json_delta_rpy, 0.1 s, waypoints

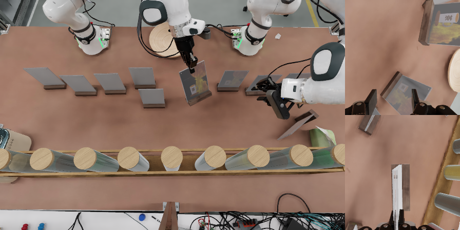R 383 102 319, 39 28 -88, 79 39 47, 7. L 496 386 312, -38 -40 -83, -61 -57 55, 52. Camera 874 19 1046, -35 0 -94, -1 100 0

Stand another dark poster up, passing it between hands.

{"right": {"position": {"x": 2.2, "y": -0.6, "z": -33.3}, "rotation": {"roll": -4.0, "pitch": 8.4, "yaw": -7.9}, "grip": 0.00}, "left": {"position": {"x": 9.6, "y": 95.2, "z": -17.1}, "rotation": {"roll": 7.1, "pitch": -6.7, "yaw": -2.6}}}
